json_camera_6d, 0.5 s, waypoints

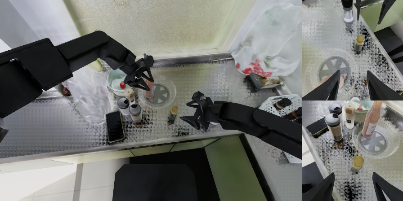R 139 44 535, -67 -2 75, 48 -78 41, 65. L -8 -66 544, 68 54 50, -31 83 -47, 45. Base. Camera 639, 0 -49 -87
{"right": {"position": [0.139, 0.044, 0.535], "rotation": [-0.571, -0.628, -0.528, 0.480, -0.778, 0.406], "gripper": 0.065}, "left": {"position": [-0.008, -0.066, 0.544], "rotation": [0.667, -0.158, -0.728, -0.313, 0.827, -0.466], "gripper": 0.045}, "base": [0.000, 0.000, 0.000]}

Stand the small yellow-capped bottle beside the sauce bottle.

{"right": {"position": [0.162, 0.085, 0.565], "rotation": [-0.309, -0.643, -0.700, 0.593, -0.706, 0.387], "gripper": 0.065}, "left": {"position": [-0.008, -0.065, 0.544], "rotation": [0.667, -0.158, -0.728, -0.313, 0.827, -0.466], "gripper": 0.044}, "base": [0.000, 0.000, -0.001]}
